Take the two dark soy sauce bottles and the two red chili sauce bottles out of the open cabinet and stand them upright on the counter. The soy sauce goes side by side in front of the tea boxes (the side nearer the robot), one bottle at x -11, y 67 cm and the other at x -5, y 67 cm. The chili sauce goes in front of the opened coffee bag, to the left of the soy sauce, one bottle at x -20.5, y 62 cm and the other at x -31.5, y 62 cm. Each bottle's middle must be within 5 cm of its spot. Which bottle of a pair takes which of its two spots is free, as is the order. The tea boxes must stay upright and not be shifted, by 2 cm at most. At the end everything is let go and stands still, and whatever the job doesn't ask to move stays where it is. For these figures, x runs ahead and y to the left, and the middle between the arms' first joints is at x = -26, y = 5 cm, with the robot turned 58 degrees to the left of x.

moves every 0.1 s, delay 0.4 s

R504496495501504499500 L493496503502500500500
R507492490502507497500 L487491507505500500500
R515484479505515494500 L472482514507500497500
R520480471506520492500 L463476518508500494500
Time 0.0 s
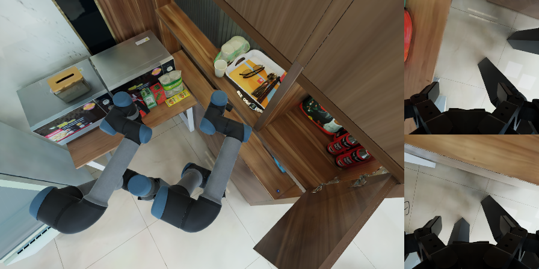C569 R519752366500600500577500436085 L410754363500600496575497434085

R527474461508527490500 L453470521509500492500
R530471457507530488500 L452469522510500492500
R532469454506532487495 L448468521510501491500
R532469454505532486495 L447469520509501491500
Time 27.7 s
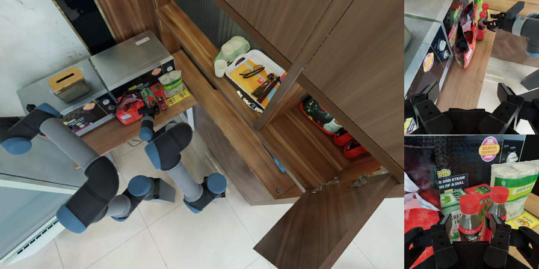C569 R414778416494536593600500506056 L325721358541579545574500432085

R572467464497518501500
R573468465497519501495
R573468465498519501495
R573469465498519501494
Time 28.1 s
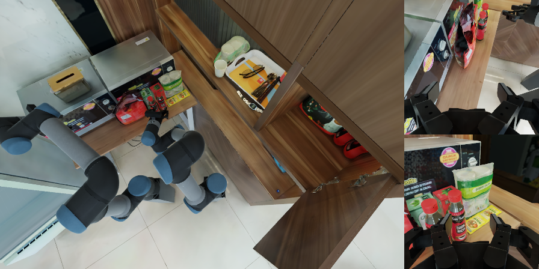C569 R435768405511539591599500488056 L325721358541579545574500432085

R573470464499519501500
R573470464499520501500
R573471463500520500500
R572471462500520500500
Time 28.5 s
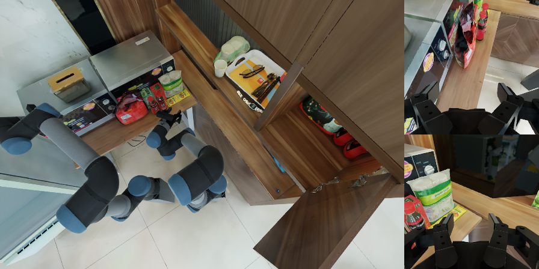C569 R465755392534543584593500463051 L325721358541579545574500432085

R571472461500520500500
R570471459500521500500
R569471457500522500500
R567471454500523500500
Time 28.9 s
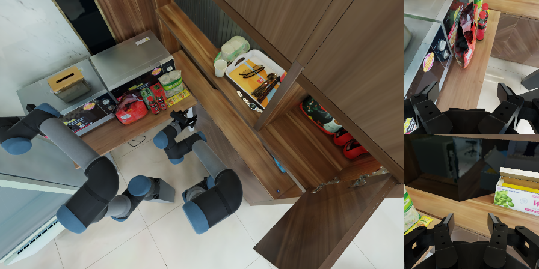C569 R488746382551544574583500443050 L325721358541579545574500432085

R565471452500523500500
R562470449501523500500
R560469447501523500500
R556468443501525500500
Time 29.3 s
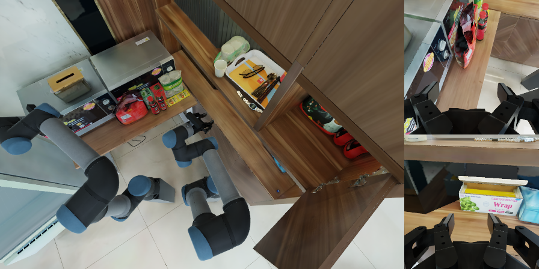C569 R516734366570544555562499422050 L325721358541579545574500432085

R554468441500527500500
R549467439500529499500
R547467439500530499500
R543466439501532499500
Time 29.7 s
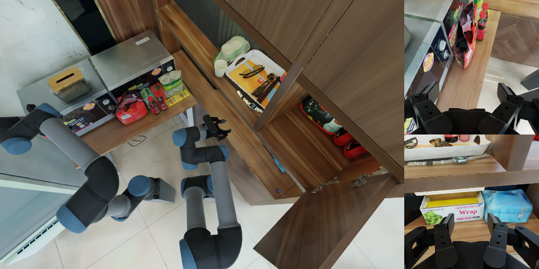C569 R539723348584544533537500407050 L325721358541579545574500432085

R542467439501533499500
R540465439500532499500
R539464439500531499500
R541461442500528500500
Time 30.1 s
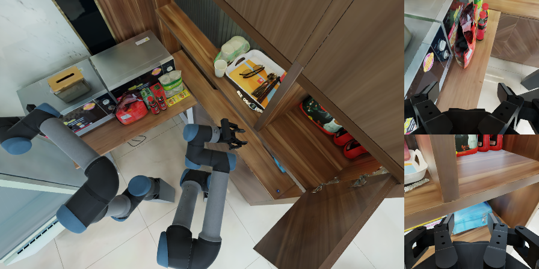C569 R557712327590543500500499400050 L325721358541579545574500432085

R544460446501525500500
R555459460500513501500
R562459472500505500500
R570461492499492500500
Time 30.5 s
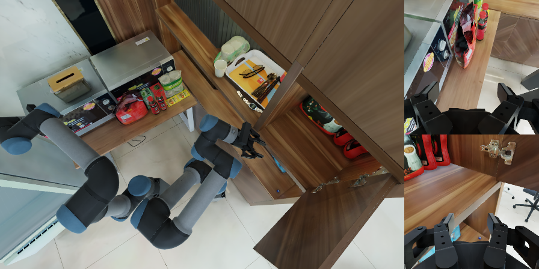C569 R572699306583542465461500408050 L325721358541579545574500432085

R573464505499485499500
R575468519499478498500
R574471525499476498500
R573473532499475497500
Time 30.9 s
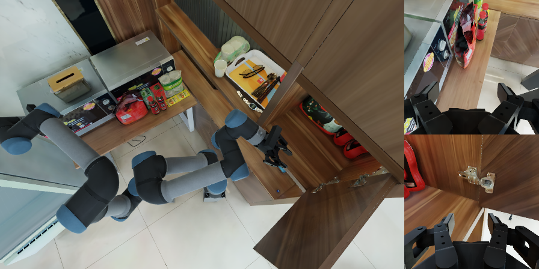C569 R591686296579543456452500413050 L325721358541579545574500432085

R572474535499476497500
R570475540500478497500
R568475542500480497500
R561478542500484497500
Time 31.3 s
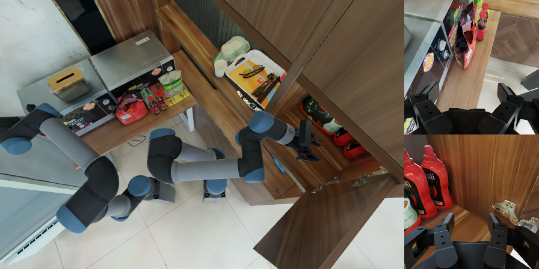C569 R621673305590540481480500402050 L325721358541579545574500432085

R555480541500488497500
R539486532500492498500
R528490524500495499500
R512496511
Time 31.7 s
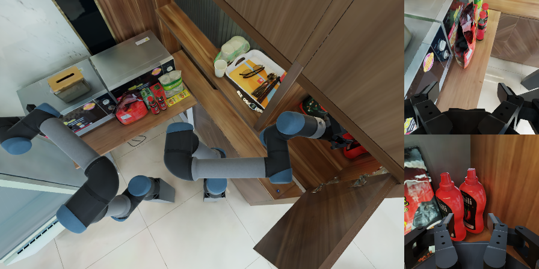C569 R642665318593537503503500400050 L325721358541579545574500432085

R505498505
hold
hold
R507503501
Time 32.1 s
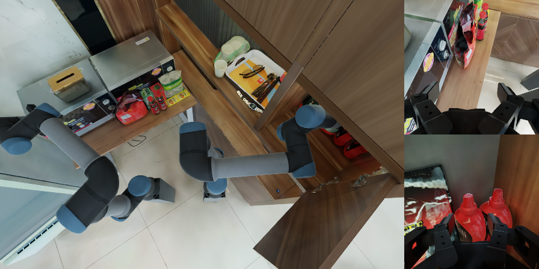C569 R656660329593535512512500401050 L325721358541579545574500432085

R514505502500501500500
R527510503500503500500
R534512503500504500500
R534513502
R528510502
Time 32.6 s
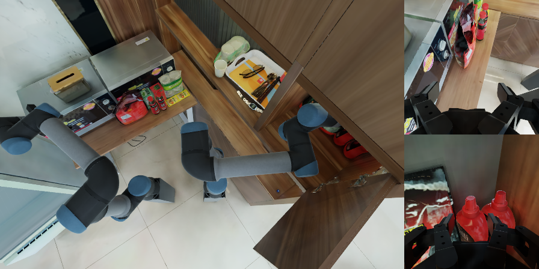C569 R659660330593535512513500401050 L325721358541579545574500432085

R520507502
R517505501
R509503501500500500460
R504502501500500500460
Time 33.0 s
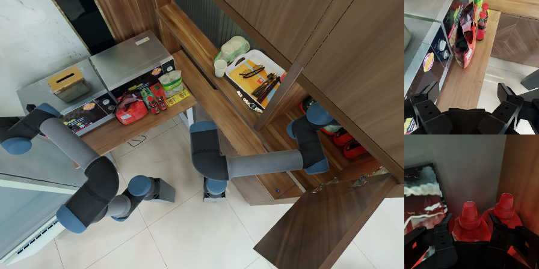C569 R670664331593535508509500400050 L325721358541579545574500432085

R501501502500500500460
R501501502500500500466
R501501501500500500466
R501501500501500500466
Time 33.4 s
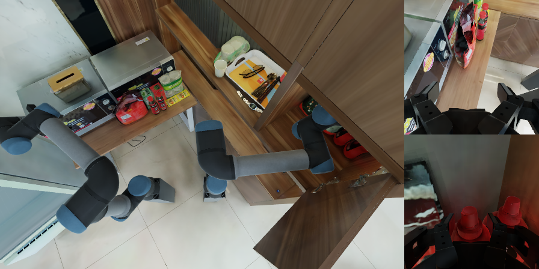C569 R674666332593535508509500400041 L325721358541579545574500432085

hold
hold
hold
hold
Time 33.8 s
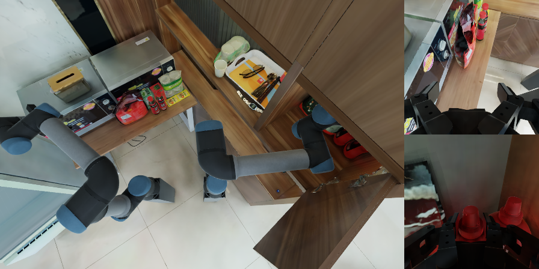C569 R674666332593534508509500400034 L325721358541579545574500432085

R495493498
R491486495
R480484489500501500490
R473486484500502499490
R464490480500503499490
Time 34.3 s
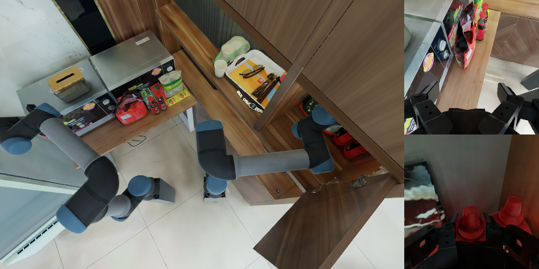C569 R674666332593534509509500400034 L325721358541579545574500432085

R462492480500503499490
R451492474500504499490
R443490468500505499490
R434491464499510499490
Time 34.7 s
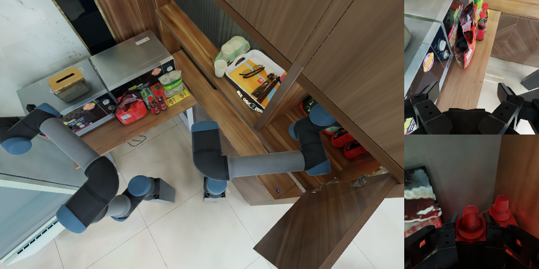C569 R668663328593535507508500400034 L325721358541579545574500432085

R432494465499514499490
R430495467500517499490
R429493469500518499490
R430492474500518499490
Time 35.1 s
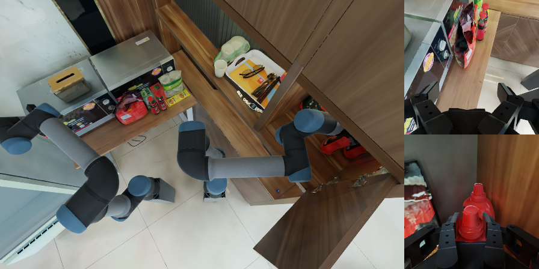C569 R651662318593536502502500400034 L325721358541579545574500432085

R432494477499518499490
R447495484500514498490
R460496489500510499490
R480497495500505499490
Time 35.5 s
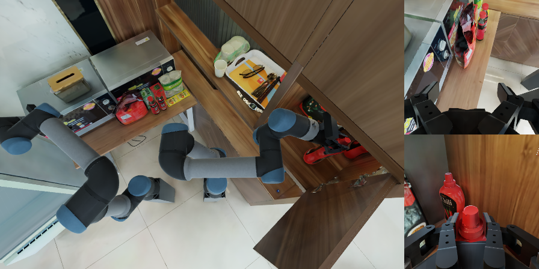C569 R625661304591536480478499402034 L325721358541579545574500432085

R490497498
R497497500
R497496500
R497497500
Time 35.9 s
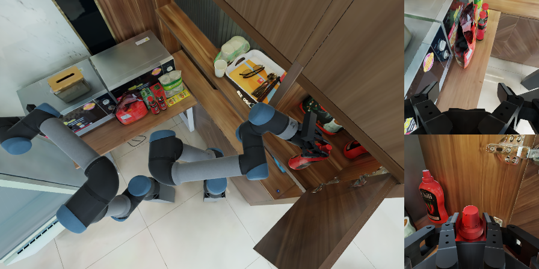C569 R610660299587535467465499406034 L325721358541579545574500432085

R498496500
R498497500
R499497500
R499498500
hold
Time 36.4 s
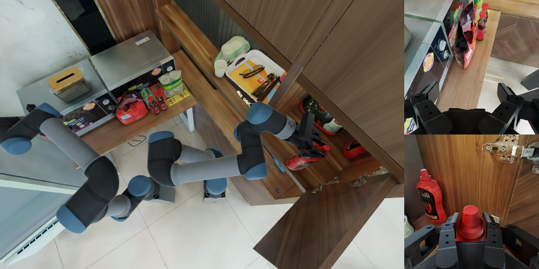C569 R609660299588535466464499407034 L325721358541579545574500432085

hold
hold
R491500496500502500490
R482501492500505500490
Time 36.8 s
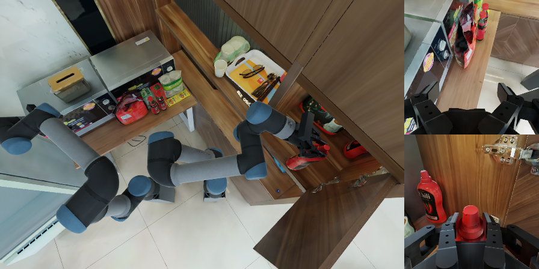C569 R609659299588534466464499407034 L325721358541579545574500432085

R462502489500510500490
R449504489500513500490
R434507501500511500490
R430510512500506500490
R435513533500492500490
R443514543500481500490
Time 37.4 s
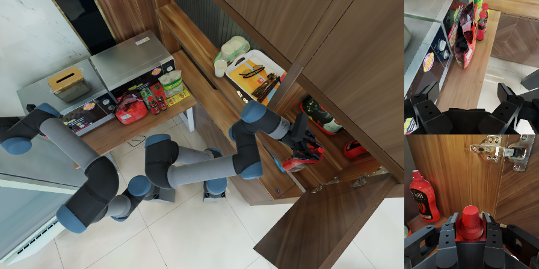C569 R601659296585534460457500410034 L325721358541579545574500432085

R453515553500470500490
R457515554500467500490
R460515554499465500490
R460516553499465500490
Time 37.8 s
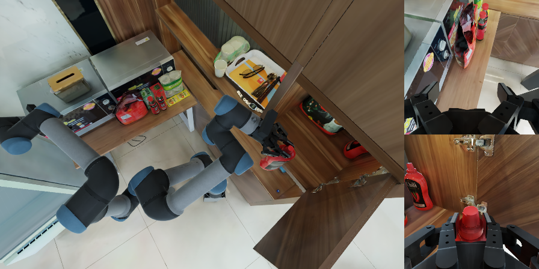C569 R574663303586534462459500409034 L325721358541579545574500432085

R458518553499465500490
R457519554500466500490
R454522557499468500490
R453524560499469500490
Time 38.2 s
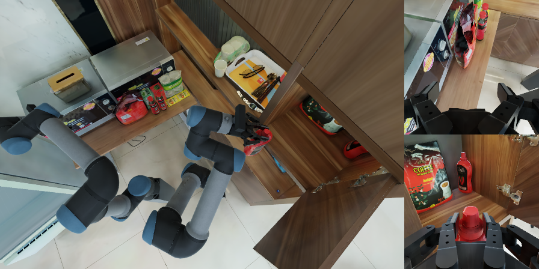C569 R558668322594534501501500400034 L325721358541579545574500432085

R452527563498473500490
R452529564499476500490
R451532563499481500490
R449534561499482500490
